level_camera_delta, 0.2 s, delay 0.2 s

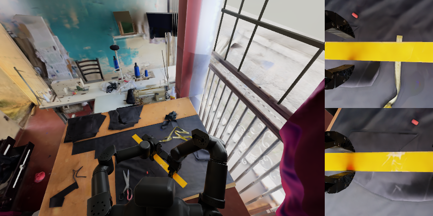R 49 1160 389, 0 100 0, 71 0 71, 47. L -94 1157 536, 0 100 0, 70 0 71, 64. Camera 1246, -2 72 69, 100 3 0

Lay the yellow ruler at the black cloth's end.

R500500500500500500455 L500507499500500500495
